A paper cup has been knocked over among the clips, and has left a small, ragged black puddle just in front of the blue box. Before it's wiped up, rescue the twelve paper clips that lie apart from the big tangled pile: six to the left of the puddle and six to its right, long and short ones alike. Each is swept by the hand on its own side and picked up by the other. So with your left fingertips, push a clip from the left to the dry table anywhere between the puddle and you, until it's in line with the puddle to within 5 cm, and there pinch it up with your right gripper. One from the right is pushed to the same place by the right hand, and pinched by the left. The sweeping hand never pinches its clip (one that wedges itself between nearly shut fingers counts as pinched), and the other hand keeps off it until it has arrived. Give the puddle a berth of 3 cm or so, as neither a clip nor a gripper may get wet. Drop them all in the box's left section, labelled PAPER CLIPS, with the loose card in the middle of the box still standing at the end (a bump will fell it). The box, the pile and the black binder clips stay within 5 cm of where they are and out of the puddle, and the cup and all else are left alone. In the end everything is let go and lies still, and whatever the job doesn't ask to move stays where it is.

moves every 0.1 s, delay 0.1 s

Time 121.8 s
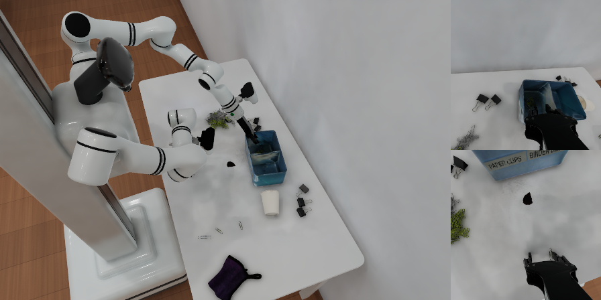C554 R464769419501600505499505400062e473676364 L530744439552584485511476404028e445652477

R499491499e513486503 L473494498500502504500
R505483493 L472498496501503505500
R506479489 L472500495501503504500
R507480482 L471502493500503504500
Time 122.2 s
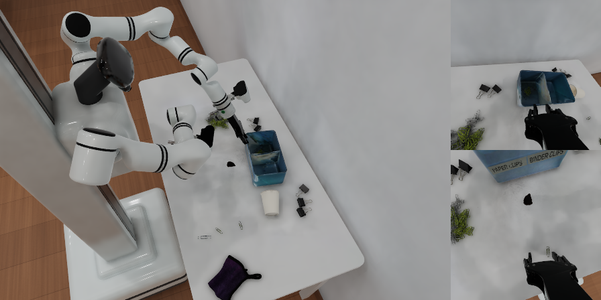C554 R464765418500600506499506400062e477672364 L519742436546587483509476403028e444648483

R508483478e517487481 L471504493500503505500
R508488473499499500500e516488478 L472506493500502505500
R510491472 L471507492500502505500
R510495471 L472508492500503505500
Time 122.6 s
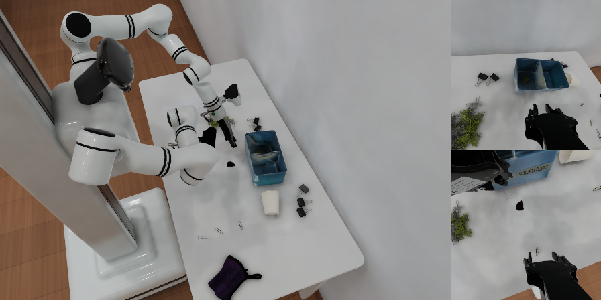C554 R467759410500600506500506400062e482668356 L508743432540590481507476403028e443647485

R508498469 L473508491500503505500
R508499469500499500500 L472509491501503505500
R509499470 L471510490501503505500
R509499470 L471510489501503505500
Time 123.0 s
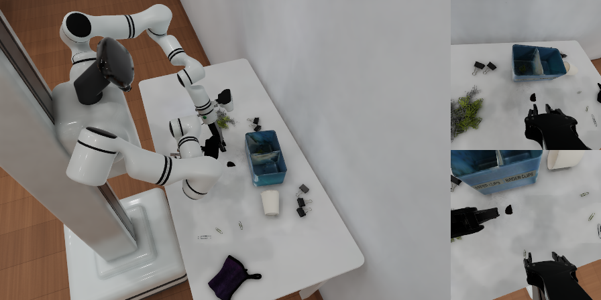C554 R470758398500600506501506400062e485667344 L496747428532593480504477403028e442648485

R509500470 L471510489502503506500
R509500470500499499500 L471510488502503506500
R509499470 L471510487502503506500e501510492
R508499469499499500500 L470510488503503507500e502511489
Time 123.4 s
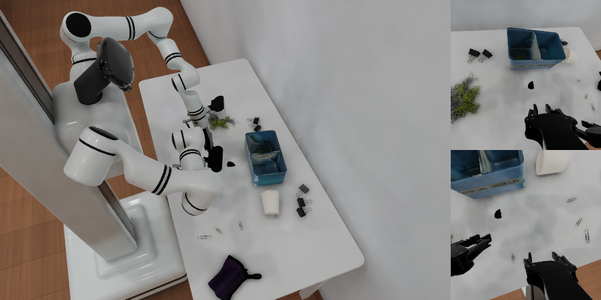C554 R473758388500600506502506400062e485665334 L486750425525595481503480402028e443649483

R508500469 L470509488504503507500
R507500469 L470509487505503507500
R507499469500499500500 L471509486506503507500
R504499480 L482506491503502505500
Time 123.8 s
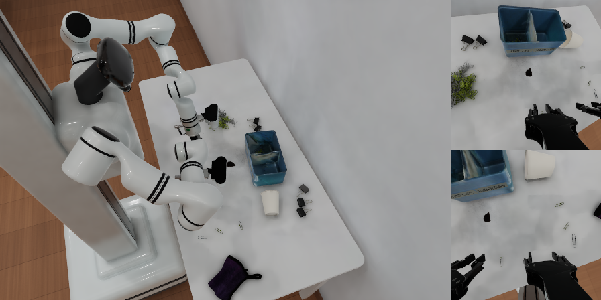C554 R476757377500600506504506400062e484661323 L475753421515598487502486401028e445652478

R504499482 L484505492503502505500
R503499484 L483506494505501505500
R504500481 L481506491505502505500e503509481
R502500488 L487504494503502503500e500509489
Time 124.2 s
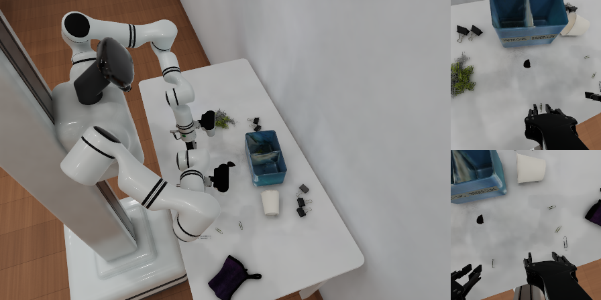C554 R478757370500600506504506400062e483658316 L469755418508599492501492400028e447653472

R501500490 L490503495502501503500
R501499490 L491503496503501503500
R501499489 L491503495503501503500
R501499491 L492502495502501502500
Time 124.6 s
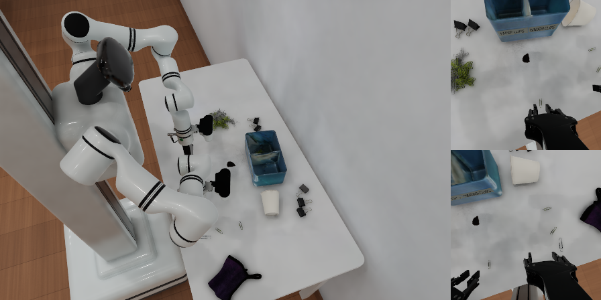C554 R479757366500600506504505400062e482656312 L466757417504600497500497400028e448655468

R501500492 L493502496502501502500
R501500492 L493502496502501502500
R501499492 L492502496502501502500
R500499494 L494502497
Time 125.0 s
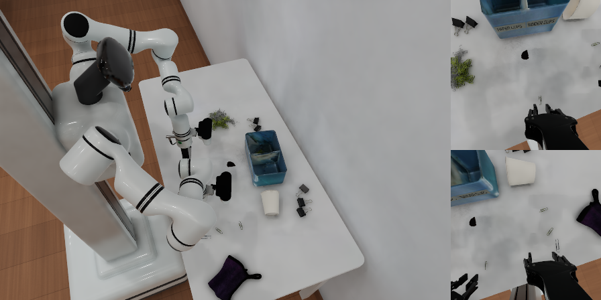C554 R480757363500600505504505400062e481655310 L463757416501600500499500400028e448655464

R500499497 L497501498
R499500500
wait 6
R501501496500499500500 L502507498500501500491
R502502493 L503515496500501500491
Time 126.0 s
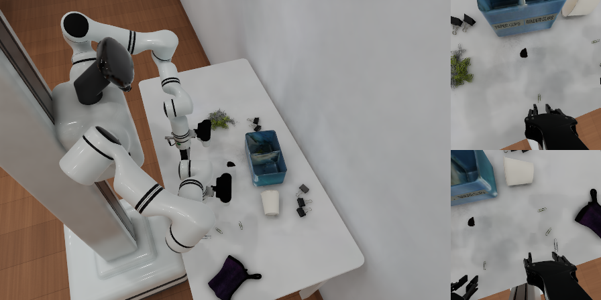C554 R480757362500600506505506400062e481654309 L462758415500600500498500400026e448656462

R503504488 L503522494500502500494
R503506485499500500500 L502526494
R504509482 L500523495
R505510483 L499519497
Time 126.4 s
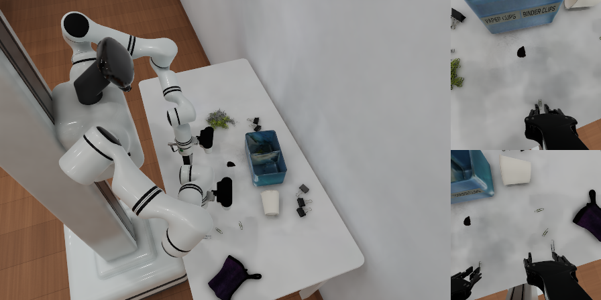C554 R480759358500600506506506400062e479653306 L464766414500600501497501400019e447660459

R504513484500500500500 L499511498
R504514487 L500505499
R503515491 L500503499499501500493
R502515494 L500503500500501500493
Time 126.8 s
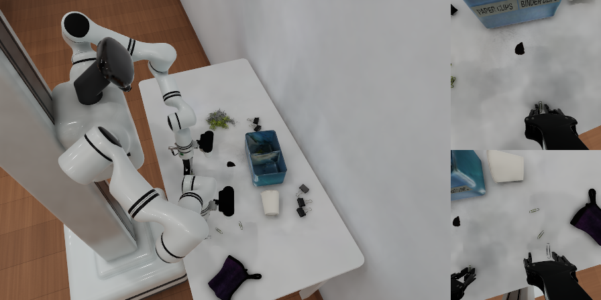C554 R482764353500600506507506400062e477654304 L464770413500600500496500400018e446662457

R500512498 L500503501500500500491
R500510499 L500502499500500500495
R501506500 L500502500500500500490
R500504499 L500501499500501500493
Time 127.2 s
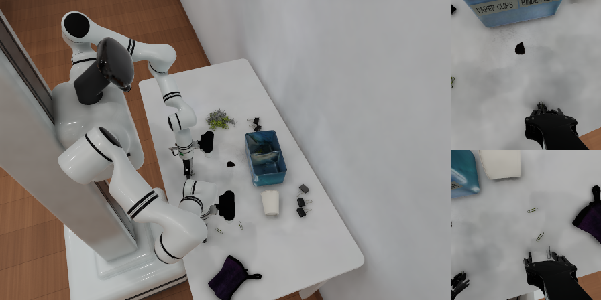C554 R482768352500600506507506400062e476656304 L464771413500600501496501400006e445663457

R500502499 L500496500
L500492500
L501486500
L503485501
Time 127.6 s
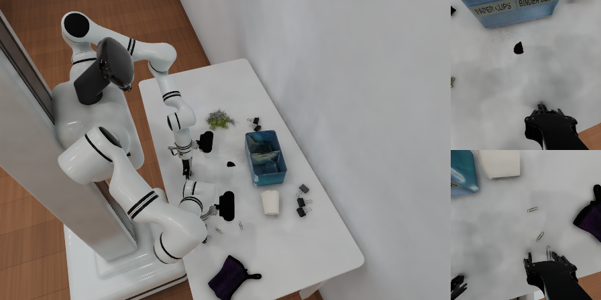C554 R482769352500600506506506400062e475656304 L463768413500600501496501400006e446662457

L503486501
L502489502
L502492502
L502493501
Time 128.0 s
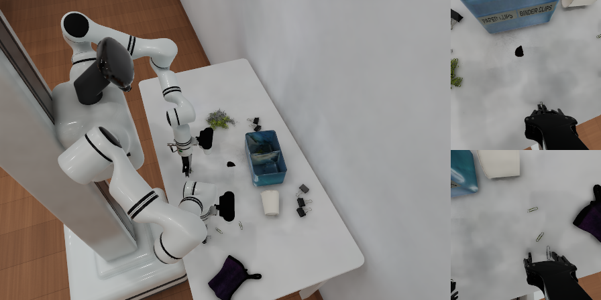C554 R482769352500600505506505400062e475656304 L463764413500600501495501400006e447659458

L502492501
L501492501
L502492501
L502495500
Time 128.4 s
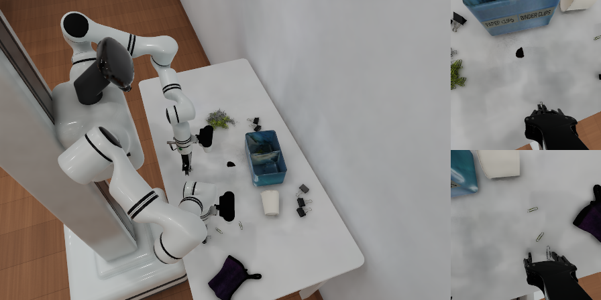C554 R482769352500600505506505400062e475656304 L463762413500600501495501400006e448658459

L502498501
hold
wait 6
R500500504500499500500 L505497503497500498496
R500500507500498500500 L510495507494500495496
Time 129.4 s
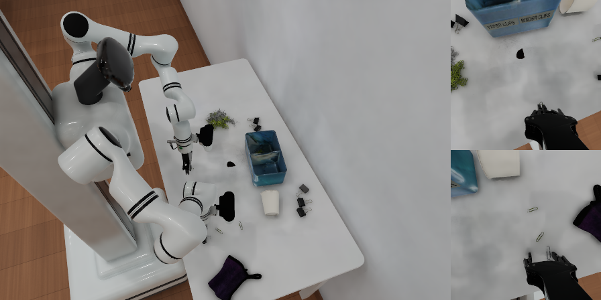C554 R482769352500600506507506400062e476657305 L464760413501600499495499400006e448657462

R498500512500493500500 L519493514493499492496
R497500514499489500500 L523491518492499492496
R495499520500489500500 L525489520492499491496
R495499524500490499500 L525489521493499491496
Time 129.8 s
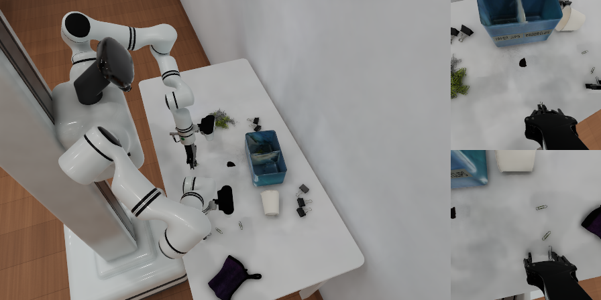C554 R481769356499600505516505401062e478658308 L470757417510599489495490401006e445655473

R494499527500494500500 L524490520494499492496
R493499530 L525490520495499492496
R494499531 L525489519496499492496
R494499531 L525489519497499493496e487498521
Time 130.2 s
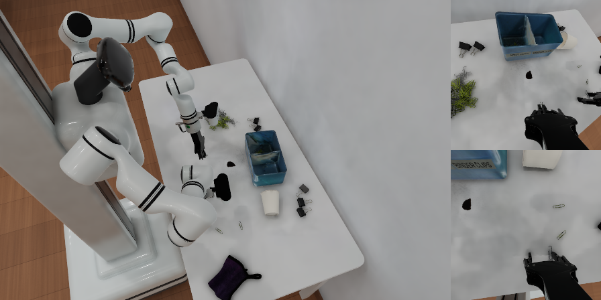C554 R478769366499600504523504403062e481662316 L480753425521596481494482402006e440653485

R495499531e502514522 L524489519498499493496e488498517
R494499531 L523490519498499493496
R493499530 L524489518499500494496
R493499531 L526488517499499494496
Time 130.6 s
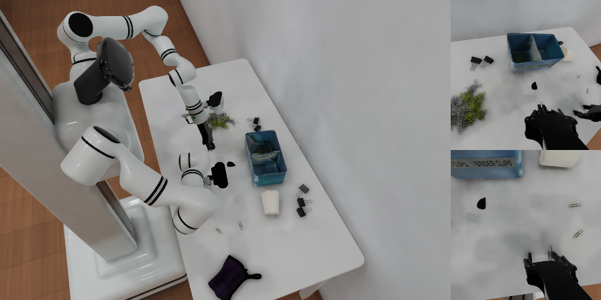C554 R475769377499600504523505403062e482667325 L489749432530593479492480402006e436652491

R495499531 L527489515500498494496
R494499531 L527490514500499494496
R494499530 L528490511500499494496
R493499530 L529489509501499494496
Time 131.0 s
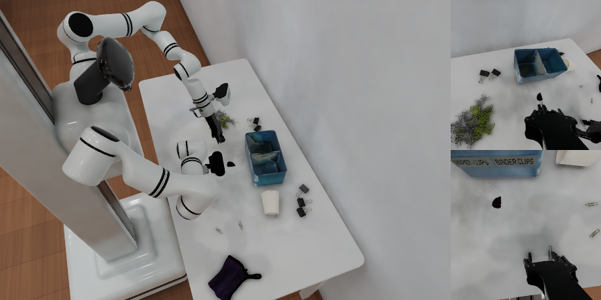C554 R473769388499600505523505403062e482670336 L499745438538590479492480402006e435650493

R493499530 L529490505501500494496
R492498530 L530490502501499494496
R492498529 L530492499501499495496
R492499529 L531493495501500495496
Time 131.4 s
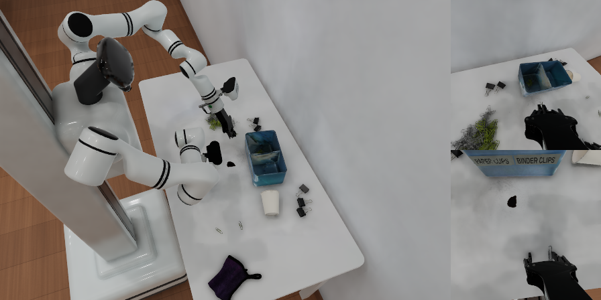C554 R471769400499600505523505403062e481672346 L511741441545587482493483402006e437649492

R493499526 L530497494501500494496
R493499524 L529501494501500494496
R494499520 L529507496501500495496
R495499519 L528510496501500495496
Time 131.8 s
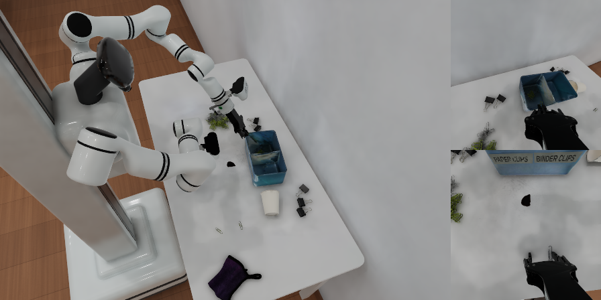C554 R468769409499600505523505403062e479672356 L523740442552584484492486401006e441650486

R495499517 L525514495501499496496
R495499516e500493517 L523517495501500497496
R495499514e502491516 L518517495
R498499514 L514516495
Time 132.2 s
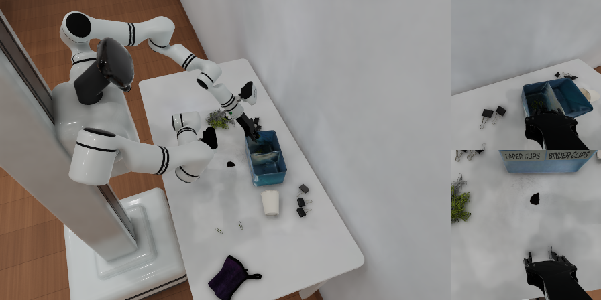C554 R466769416499600505523505403062e478671363 L534747442557581487492489401006e444655477

R498499512 L507509494499500500530
R497499511 L502503494499500500530
R497499509 L494495495500500500516
R497499508e502492509 L489490496
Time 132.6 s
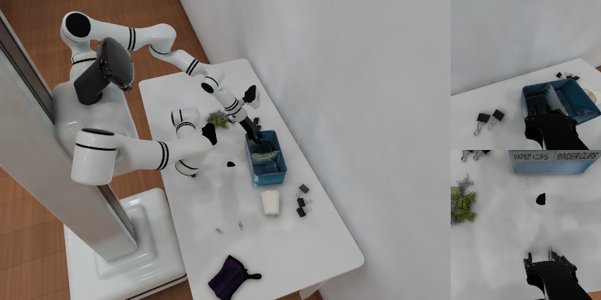C554 R466769419499600504523505403062e477670367 L536748441557581486493488401030e445657473

R498495503e506489505 L482488498499501502500
R502489500 L478488501498500504500
R505483494501502499500 L475490500498498506500
R505479489500504500500 L476491497498498505500
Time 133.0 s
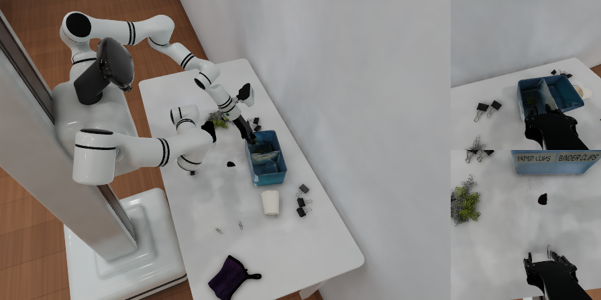C554 R465766420499600505522505403062e480667367 L526744438552584483495484401028e443653481

R510480483500506500500 L475495495498499505500
R512483479500509500500 L474498495498499505500
R513488475500510500500e514489477 L473500494497498506500
R514491475500510500500e512490476 L473502493498499506500
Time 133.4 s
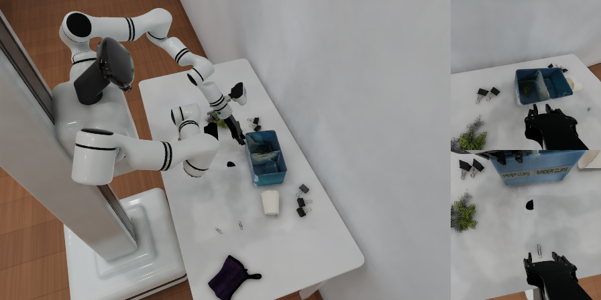C554 R469759412500600505511505401062e485664359 L515743435546587481498479402028e441651485

R515494473499510500500 L474504493498499506500
R515496473500510500500 L474505491498498506500
R515498473500511499500 L473507491498498506500
R515499473500511499500 L473508491499499506500
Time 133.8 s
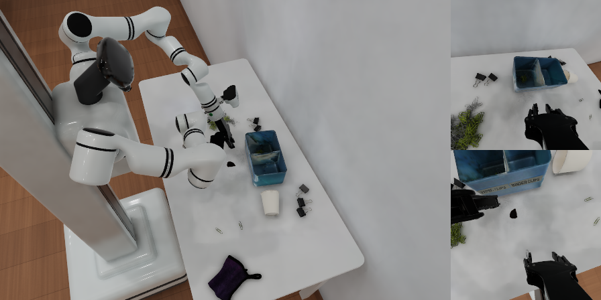C554 R475758402501600505497505400062e488661349 L505744431539590479503476403028e440651487

R514499473500510500500 L473509492499498506500
R515499472500510500500 L474509490499498506500
R515499473500511500500 L473510489500499507500
R515498474500511500500 L473510489500499507500
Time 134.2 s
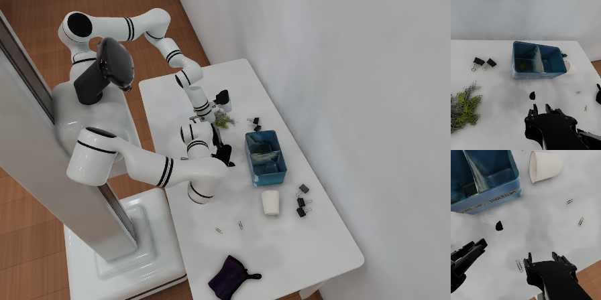C554 R480758391501600505483505402062e488660338 L494748428531593479508475403028e440653486

R515498473500510500500 L472509488501499507500
R514498473500510500500 L472509488502499507500
R513499473500511500500 L473509488503499508500
R513499473500511500500 L473509488503498508500
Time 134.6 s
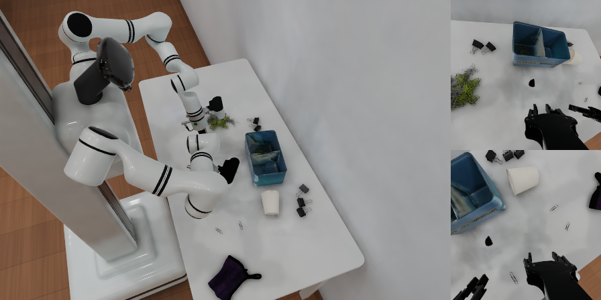C554 R486758381502600504470505405062e488658328 L484751424522596482514478403028e441654483

R513499473500511500500 L473509488504498508500
R514498473500511500500 L472509488506499509500
R508498483500507500500 L483505491504500505500
R507499485500506500500 L485505491504500505500e504506484
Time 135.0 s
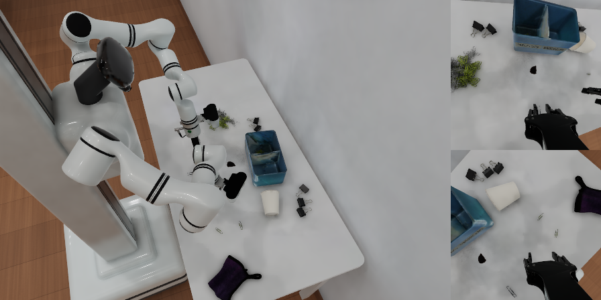C554 R490758373503600504458505409062e486656320 L475754420513598487519485403028e444656477

R507499486501506500500 L484506494505498506500
R509499483500506500500 L482505490504499506500
R506499489500504500500 L489503494503500503500
R505499492500504500500 L493502495503500502500
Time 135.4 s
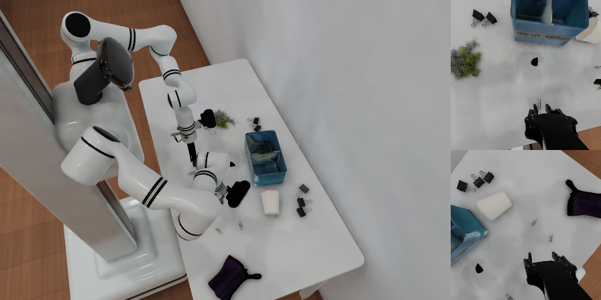C554 R493757367503600504452505413062e484655315 L469756418506600494521493403028e446657470

R504499493500504500500 L493503497503500502500
R505499492500503500500 L493502496502500503500
R504499493501503500500 L493502497502499503500
R505499493501503500500 L494502496502499502500
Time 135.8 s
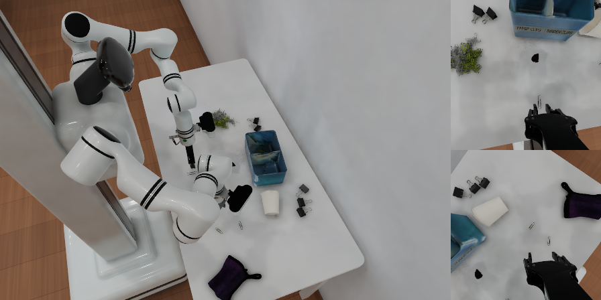C554 R494757364503600504449505414062e484654314 L467757417503600497522496403028e447657467

R504499493500503500500 L494502496502500502500
R504498493500504500500 L494502496502500502500e505495488
R503498496 L496501497e504495492
R502499498 L499500497
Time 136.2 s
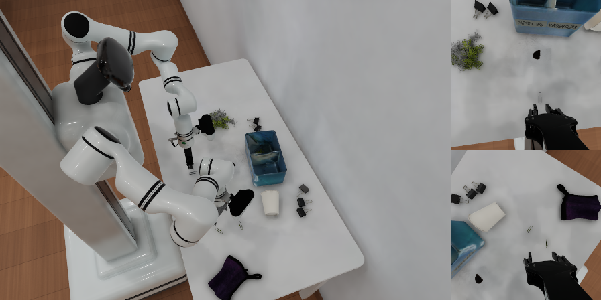C554 R496757362503600504446505416062e483653312 L465758416500600500524500403028e447657464

hold
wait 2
R501501499 L502507497500501500494
R502504497 L504515496500501500494
R503507494500502500500 L503522496500502500500
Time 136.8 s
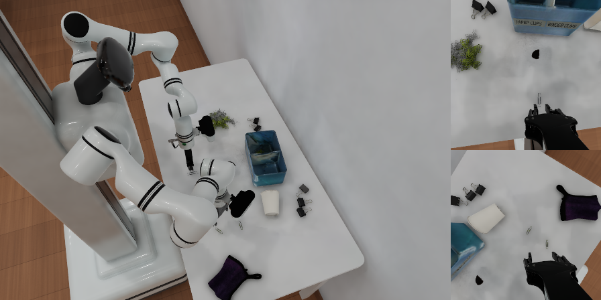C554 R496757361503600504445505417062e482653311 L465759416500600500523500403025e448657462

R503509493500503500500 L502526495
R502511493500503500500 L500523496
R502513493500503500500 L498518497
R501514494500503500500 L498511499
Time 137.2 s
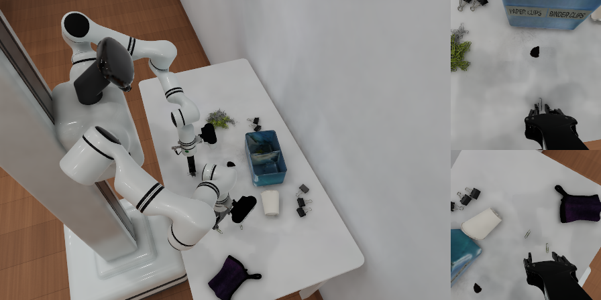C554 R498761359504600505441506419062e481655310 L467768415500600500522500402022e446662458

R501515496 L499506499
R500514498 L500503499500501500493
R499512499 L500503500500501500493
R499509500 L499502500500500500490
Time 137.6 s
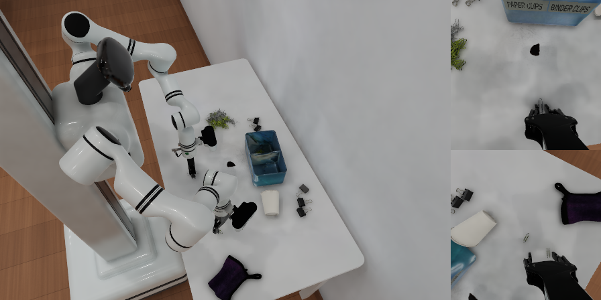C554 R499767357504600505440506421062e480658310 L467770414500600500521500402017e445663457

R499508500 L499502500500500500493
R499506500 L499502500500500500486
R498504500 L500501500500500500490
R499502500 L500496500501500500493
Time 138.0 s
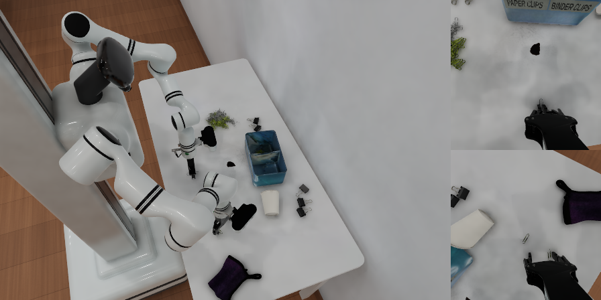C554 R499769358504600505439506421062e479659311 L466771414500600500522500402008e445663457

L500492500500501500493
L500487500500501500493
L501485502
L502486501
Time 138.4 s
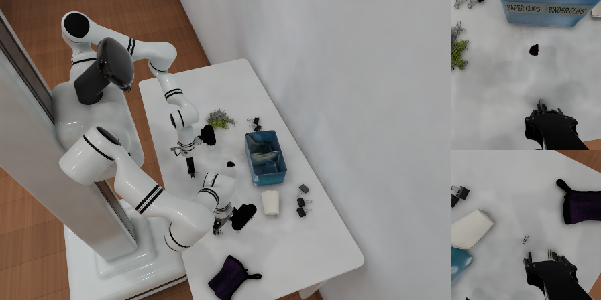C554 R499769358504600505440506421062e479659311 L466767414500600500521500402008e446662458

L502489501
L501492502
L501492502e505490502
L501492501e505489502
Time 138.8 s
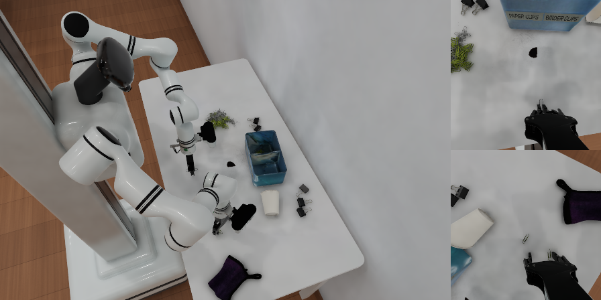C554 R499769358504600505440506420062e479659311 L466764414500600500521500402008e447659459

L502492501
L501492501
L501495501
L502498501
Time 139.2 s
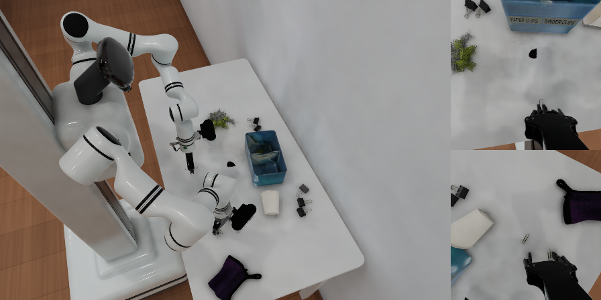C554 R499769357504600504440506420062e479659311 L466761414500600500521500402008e448657460

L501499501
hold
R502500503 L505497504498500498493
R504500506500498500500 L509495507495500496493
R505499511500491500500 L516493513493499494493
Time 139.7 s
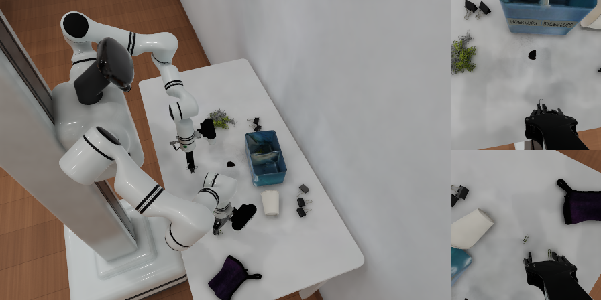C554 R499769358504600504441506420062e480659313 L467759414502600497520496402008e448656464

R505499514500485501500 L520491517493499492493
R505499518500483500500 L522490519493499492493
R505499520500482500500 L522490519494499492493
R502499521500481500500 L522490520495499492493
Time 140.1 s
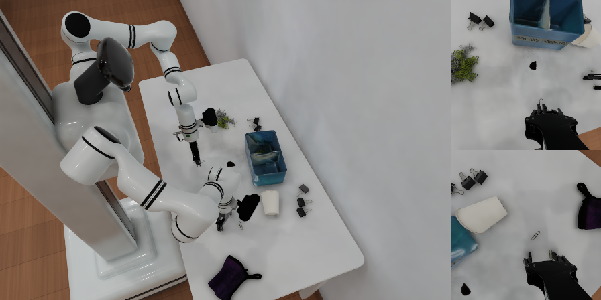C554 R501769364502600504462505407062e483659318 L475756420513598487520485403008e445654476

R502499521500481500500 L522490519495500493493
R500499521500481500500 L522490519496500494493
R499499521500481500500 L522489518497499494493
R497499521500481500500 L520490517497499494493e489499518
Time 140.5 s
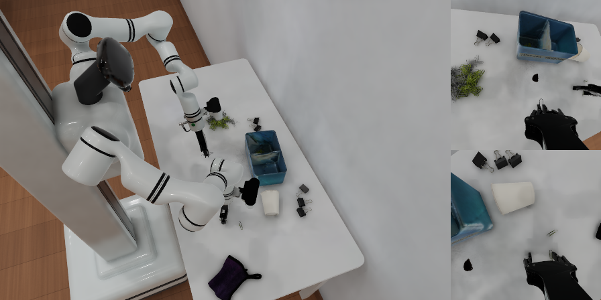C554 R501769372501600505490505401062e486659324 L483752427522596481517477404008e441652485

R496499520500481501500 L521490518498499493493e489499517
R494499519500481501500 L521491518499499494493
R494499519500481500500 L521490516499500494493
R492500519500480500500 L523489515499499495493
